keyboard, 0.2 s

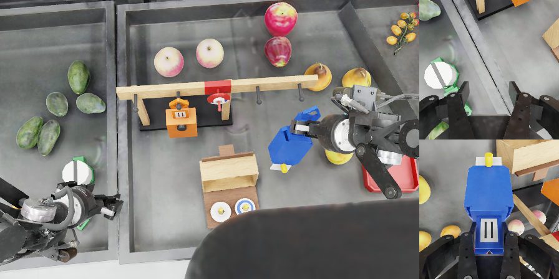R 210 840 321, -29 86 42, -95 -32 0, 39. L -243 911 185, 18 91 38, 93 -3 -37, 63. Camera 1053, 0 94 33, 100 0 0

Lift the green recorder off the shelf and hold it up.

R> d1 f2 w3 i3 q2 l2 x39 L> a12 f9 s3 q4
